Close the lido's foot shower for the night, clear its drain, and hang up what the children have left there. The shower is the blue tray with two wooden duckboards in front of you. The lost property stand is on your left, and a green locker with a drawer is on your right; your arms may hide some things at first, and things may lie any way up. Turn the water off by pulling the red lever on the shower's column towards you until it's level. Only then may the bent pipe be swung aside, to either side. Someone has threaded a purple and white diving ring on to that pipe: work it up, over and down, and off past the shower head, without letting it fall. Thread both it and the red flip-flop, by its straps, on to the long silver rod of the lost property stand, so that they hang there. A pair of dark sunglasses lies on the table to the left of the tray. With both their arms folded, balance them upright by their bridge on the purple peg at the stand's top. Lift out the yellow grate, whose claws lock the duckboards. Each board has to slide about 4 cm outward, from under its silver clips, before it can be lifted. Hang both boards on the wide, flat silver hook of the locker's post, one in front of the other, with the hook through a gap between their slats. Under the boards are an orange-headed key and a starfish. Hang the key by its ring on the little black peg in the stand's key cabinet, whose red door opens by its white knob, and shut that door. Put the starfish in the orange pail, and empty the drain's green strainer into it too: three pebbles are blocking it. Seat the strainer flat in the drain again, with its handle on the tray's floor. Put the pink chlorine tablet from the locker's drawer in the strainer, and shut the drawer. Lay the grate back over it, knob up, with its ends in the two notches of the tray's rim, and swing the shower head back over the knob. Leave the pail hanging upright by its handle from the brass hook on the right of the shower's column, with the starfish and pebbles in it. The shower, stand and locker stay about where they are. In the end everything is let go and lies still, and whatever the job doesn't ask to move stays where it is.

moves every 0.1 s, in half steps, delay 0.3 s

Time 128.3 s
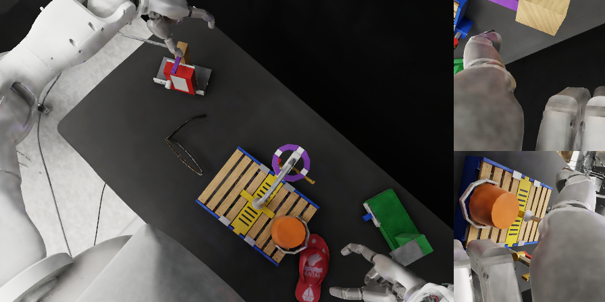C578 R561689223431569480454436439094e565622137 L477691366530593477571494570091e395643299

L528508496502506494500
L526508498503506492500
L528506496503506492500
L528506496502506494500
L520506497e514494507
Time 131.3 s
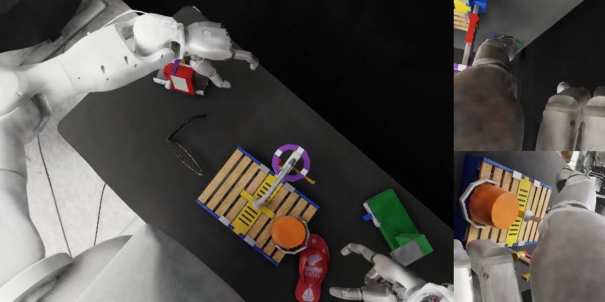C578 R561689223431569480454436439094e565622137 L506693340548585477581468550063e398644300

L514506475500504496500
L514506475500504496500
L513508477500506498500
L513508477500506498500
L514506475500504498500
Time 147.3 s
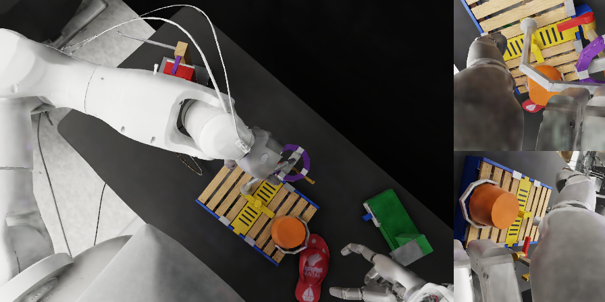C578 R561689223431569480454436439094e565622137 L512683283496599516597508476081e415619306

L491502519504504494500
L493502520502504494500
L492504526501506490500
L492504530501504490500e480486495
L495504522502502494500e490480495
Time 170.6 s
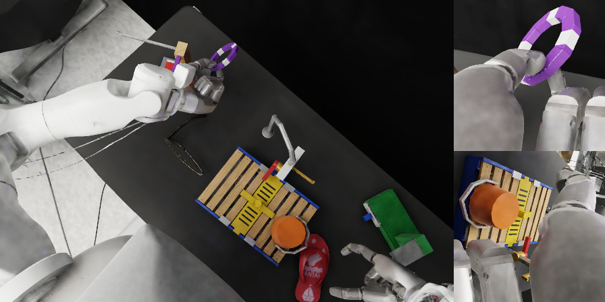C578 R561689223431569480454436439094e565622137 L492692347555511583555570454008e384655288

L495488516506500504495
L491486519508502506495e497478510
L489484521510502507495e495476510
L490480523510502507495
L491484521510502507495
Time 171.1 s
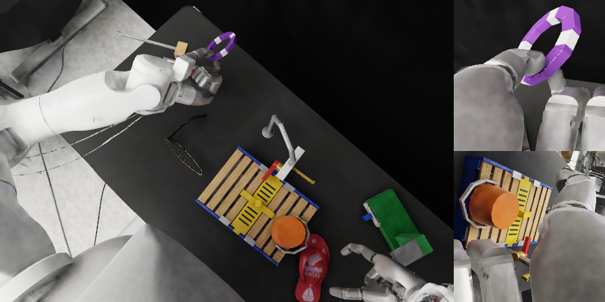C578 R561689223431569480454436439094e565622137 L490688351556508582549577459008e384653290

L491484521510502505495
L491486519508502506495
L487486519510502507495
L483488521510502507495
L483490519509502509495
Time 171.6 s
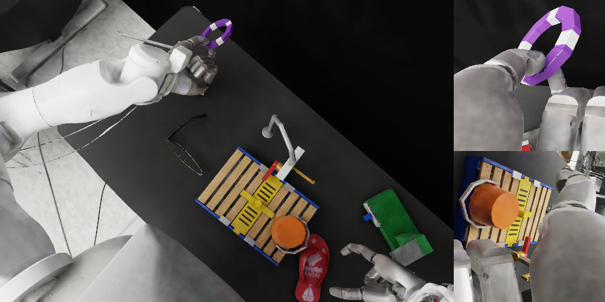C578 R561689223431569480454436439094e565622137 L488684357557505582544582465008e383649291

L483490519509504509495e492474505
L481490519510504507495e492472505
L481486521510502507495
L487492515506500506495
L485492513508500506495
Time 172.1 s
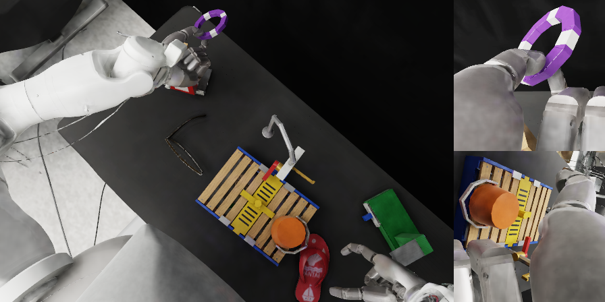C578 R561689223431569480454436439094e565622137 L483681362559501581537588471008e382645292

L479494515510502507495
L477494515508502506495
L475496516508502506495
L475496516509502509495
L477494515509502509495
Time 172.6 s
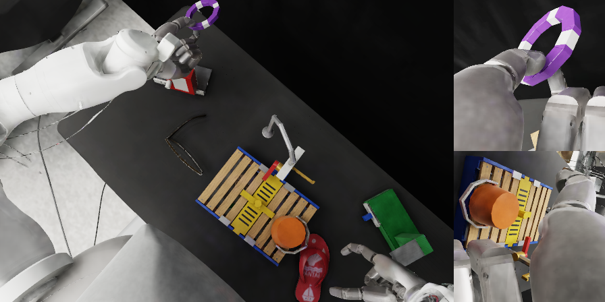C578 R561689223431569480454436439094e565622137 L478679366560499580532592477008e380641292

L481496513508502506495
L477498513508502506495
L475498512508502506495
L473496512508500506495
L475498512508502506495
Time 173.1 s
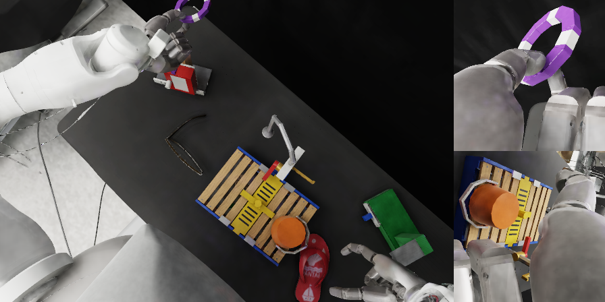C578 R561689223431569480454436439094e565622137 L472678370562497578525596484008e377637291

L475498512507502508495
L473498512507500508495
L475498512508502506495
L483498509506502504495
L482500507506500504495
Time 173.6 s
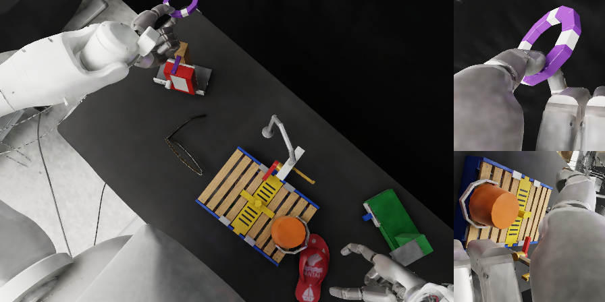C578 R561689223431569480454436439094e565622137 L466677373563496577518598491008e375633290

L477502509508502506495
L473500510508502506495
L473500510508502506495
L473500510507502508495
L473500510506500506495
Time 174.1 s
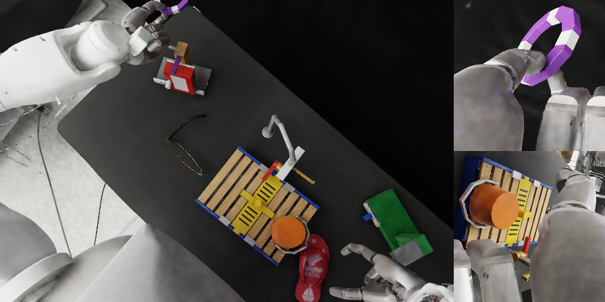C578 R561689223431569480454436439094e565622137 L460677376565494576513599497008e373630289

L473500510508500506495
L479500509506502506495
L479502509506502506495
L475504508508502506495
L473504508508502506495
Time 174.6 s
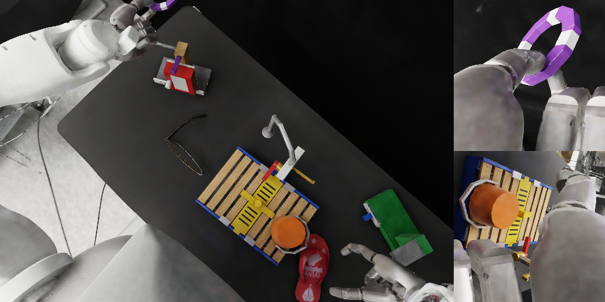C578 R561689223431569480454436439094e565622137 L453677379566494575507600503008e371626288

L473502510507502508495
L473504510507502508495
L473504508508500506495
L473504508506500506495
L480502507506502506495
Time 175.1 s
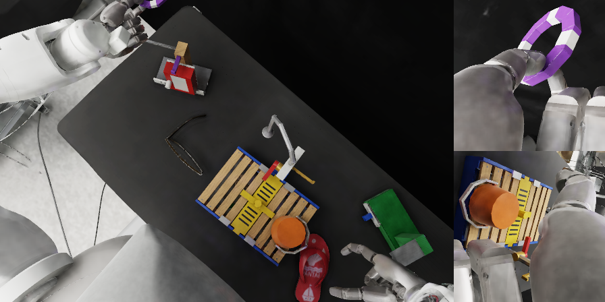C578 R561689223431569480454436439094e565622137 L447678381568493573500600510008e370624287

L482504507506502506495
L475506508506500506495
L473508508506502506495
L473508508507502508495
L476508506507500508495
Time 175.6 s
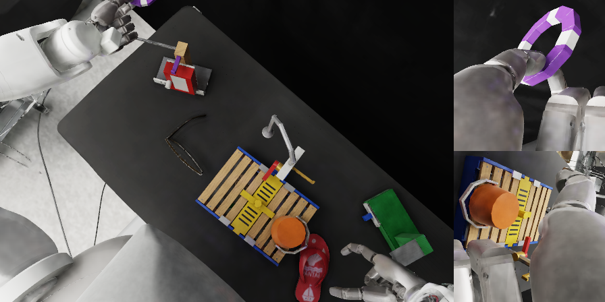C578 R561689223431569480454436439094e565622137 L440679383569493572495599515008e369622286

L475506508508500506495
L473506508508502506495
L482504505504502506495
L484506505504500506495
L478510507506500506495
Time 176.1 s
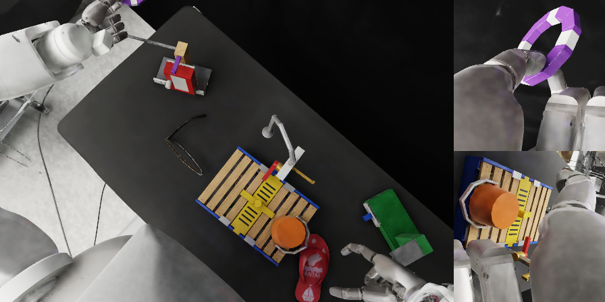C578 R561689223431569480454436439094e565622137 L434681385570493571488597522008e369621286

L476512506505502508495
L476512506507502508495
L476512506508502506495
L476514506506500506495
L476512506505500508495
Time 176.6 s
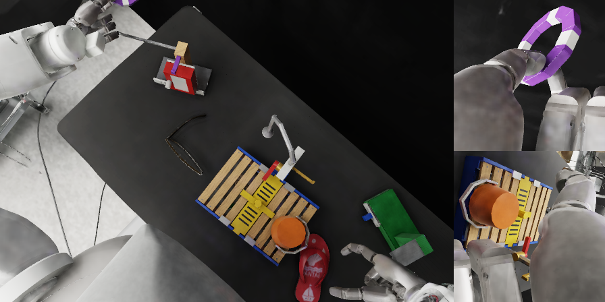C578 R561689223431569480454436439094e565622137 L428683387572494570482595527008e369621286

L484508503504502506495
L486510503504502504495
L480516503506500506495
L478518503505500508495
L480516505505502508495
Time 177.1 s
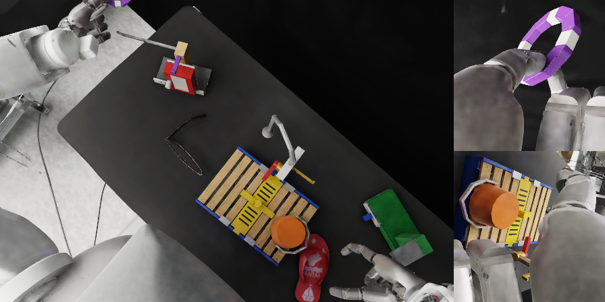C578 R561689223431569480454436439094e565622137 L422686389573495569477592531008e369622286

L480516505506500506495
L478518503506500506495
L478516503505502508495
L484514503504500506495
L484516503504500506495
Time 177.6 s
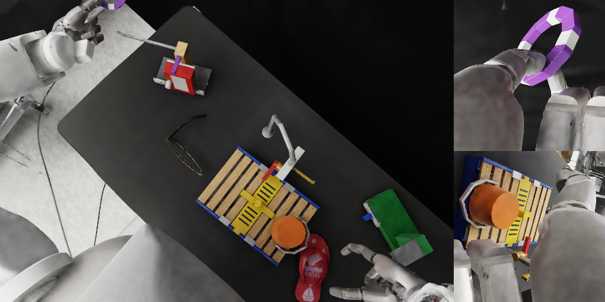C578 R561689223431569480454436439094e565622137 L416691390573496568471589536008e370624287

L482518503504502506495
L480520503504500506495
L480520503505500508495
L482520501505502508495
L482520501504500506495
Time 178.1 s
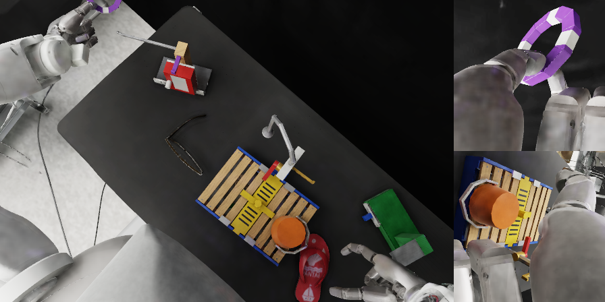C578 R561689223431569480454436439094e565622137 L411695391573498568465585539008e370627287

L482520503504500506495
L482518503506502506495
L488512501
L488512501502500504495
L484516501503500508495
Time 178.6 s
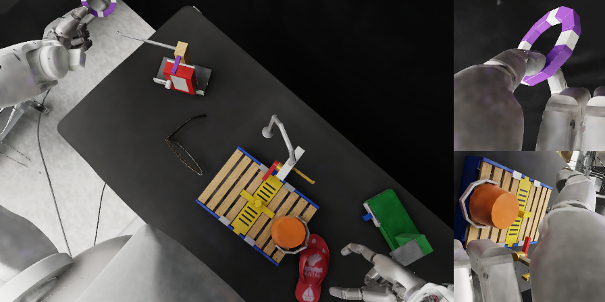C578 R561689223431569480454436439094e565622137 L406700392574500567460581544008e371631287

L482520501505500508495
L480522501506500506495
L482520501506500506495
L482520501505500508495
L482520503503500508495
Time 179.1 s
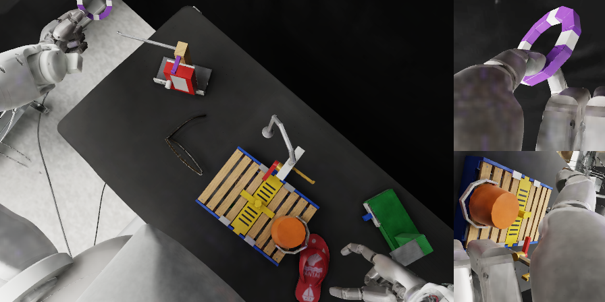C578 R561689223431569480454436439094e565622137 L401705392574502567456577547008e372635287

L486516501504502506495
L497512490511498511495
L503512478519494515495
L506512476517496513495
L509506479513496511495
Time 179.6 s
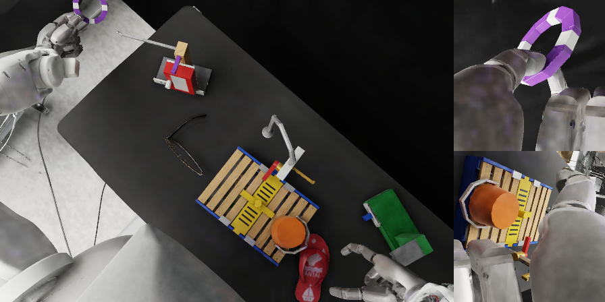C578 R561689223431569480454436439094e565622137 L398709392573503568449569551008e373639287

L515500479513496511495
L515498477513496511495
L515498477513496509495
L509500485510496507495
L503508480507496508495
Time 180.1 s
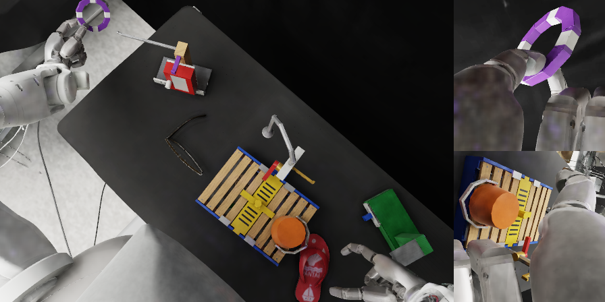C578 R561689223431569480454436439094e565622137 L401710386570501572439555558008e372642285

L509506479509498509495
L507506478508496506495
L507504482508496506495
L509504485508498506495
L509502485506498504495
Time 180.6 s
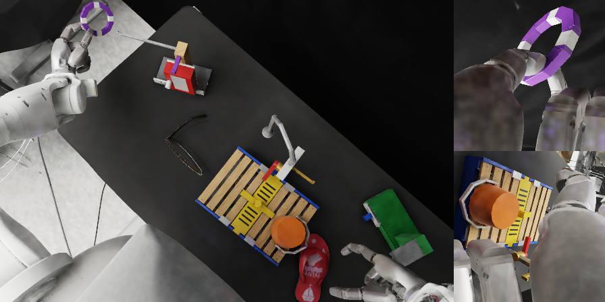C578 R561689223431569480454436439094e565622137 L404709382567498574434545561008e369650279

L507502488506498504495
L505500490506498504495
L505500490506498504495
L506500492504498504495
L506500492504498502495
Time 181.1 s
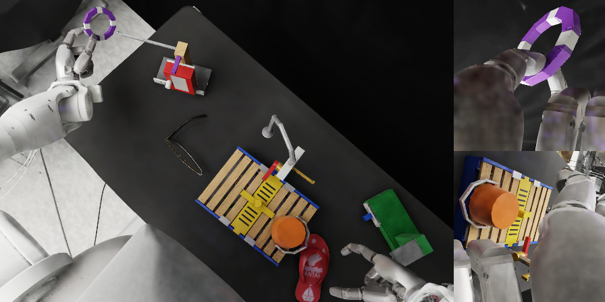C578 R561689223431569480454436439094e565622137 L406709378566497575431537562008e369656273

L504498492506498502495e504528476
L504502492e504528474
L504504492502498502495
L504500492504498504495
L504498494506500502495
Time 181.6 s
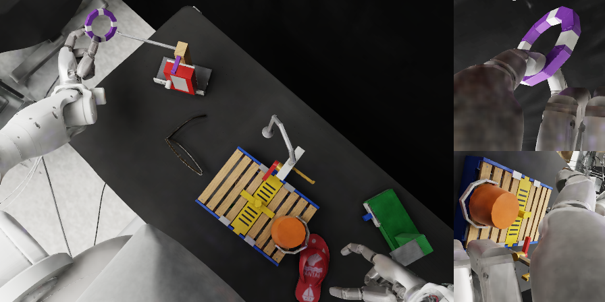C578 R561689223431569480454436439094e565622137 L407709376565496576429533562008e369661269

L504500494504500502495e508526476
L506500492504500502495e508530472
L504504492504498502495
L504500494
L506498494504498502495
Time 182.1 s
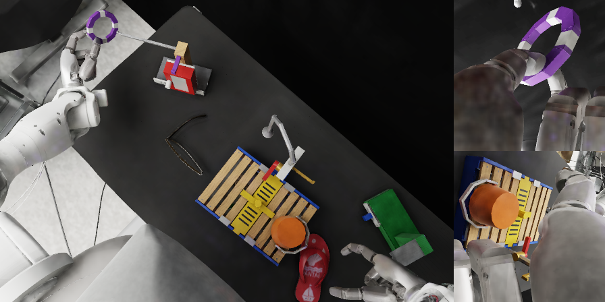C578 R561689223431569480454436439094e565622137 L409709375564495577428529563008e370666265

L504500494e511524477
Le509522479
hold
hold
hold
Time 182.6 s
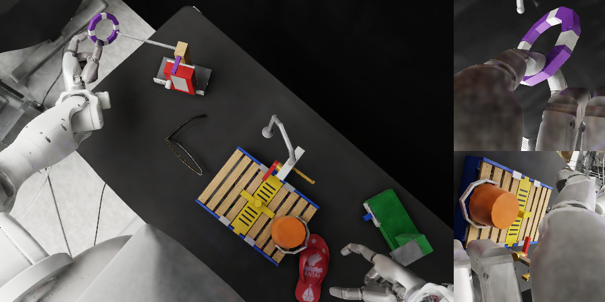C578 R561689223431569480454436439094e565622137 L409709373563494578426526562008e372669262

L512498499
L524498496
L528500496
L522502497e517524483
L520500495e519530477
L525504492
